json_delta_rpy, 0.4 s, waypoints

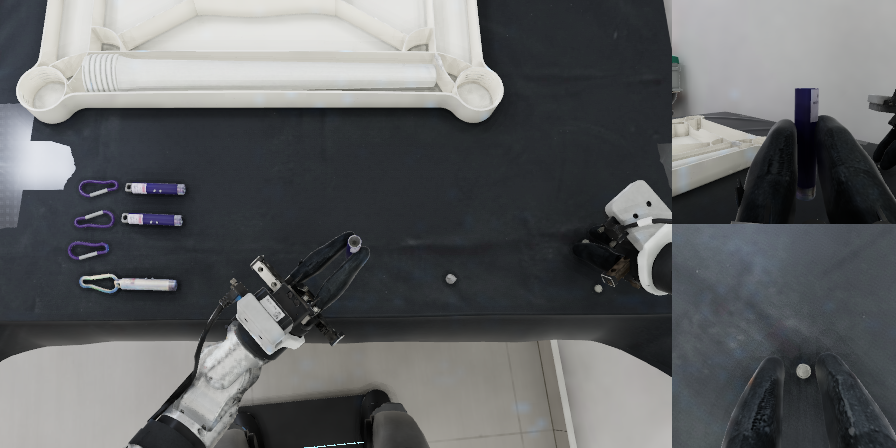R 286 -344 17, 47 34 -81, 57 -82 -1, 18. L 277 -49 134, 55 -76 35, -81 -59 1, 12. Camera 149 -8 719, 26 -5 -96, -11 -99 3

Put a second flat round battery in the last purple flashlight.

{"right": {"position": {"x": -2.8, "y": -6.7, "z": -7.5}, "rotation": {"roll": -0.8, "pitch": 0.6, "yaw": -0.3}, "grip": 0.24}, "left": {"position": {"x": 0.1, "y": 0.1, "z": 0.2}, "grip": 0.00}}
